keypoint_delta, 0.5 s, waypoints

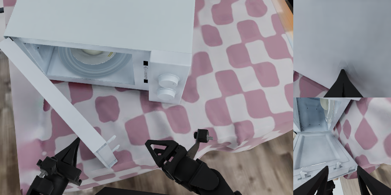R 17 681 146, -72 41 56, 35 91 -21, 50. L -175 674 161, 37 11 92, 93 2 -37, 0. Camera 795, 0 92 39, 100 0 0

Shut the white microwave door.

R500500500498496501502504499 L552496563489496505489497503
